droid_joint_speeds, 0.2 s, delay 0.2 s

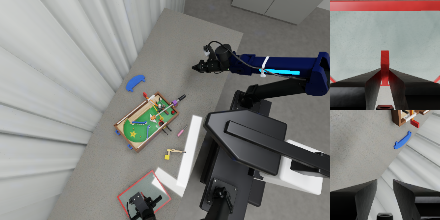R joints -11 63 30 -5 -6 45, 327 -284 218, 77 1 -64, 51 59 62, 28. L joints 40 118 57 -18 28 70, 320 423 58, 42 -24 -88, 52 85 2, 10. Camera 303 190 962, 11 -26 -96, -92 -39 0

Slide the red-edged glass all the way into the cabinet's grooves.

[0.00, 0.00, 0.00, 0.00, 0.00, 0.00, 0.67, -0.51, 0.32, 0.91, -0.31, -0.28, -0.56, 1.00]
